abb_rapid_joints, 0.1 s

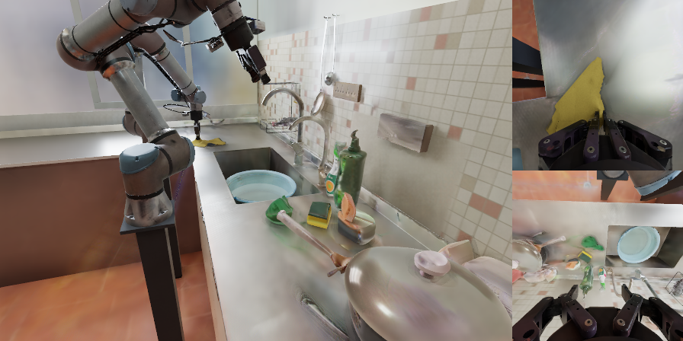R joints 46 -126 110 -95 -70 -41, 377 -338 635, 49 -1 -87, -2 100 -2, 88. L joints 125 -85 135 -135 -94 46, 235 587 229, -2 -10 -99, 17 98 -11, 9. Camera 130 -1134 701, 25 89 -38, 96 -28 0
T_ROB_R: MoveAbsJ [45.7,-126.4,110.1,-95.2,-70.5,-41.2], vmax, fine, tool0;
T_ROB_R: g_MoveTo 87.6;
T_ROB_L: MoveAbsJ [125.3,-84.7,134.7,-135.3,-93.8,46.0], vmax, fine, tool0;
T_ROB_L: g_MoveTo 9.2;

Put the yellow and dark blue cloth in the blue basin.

T_ROB_L: MoveAbsJ [125.3,-87.6,133.3,-131.0,-93.8,46.1], vmax, fine, tool0;
T_ROB_L: g_MoveTo 0.3;
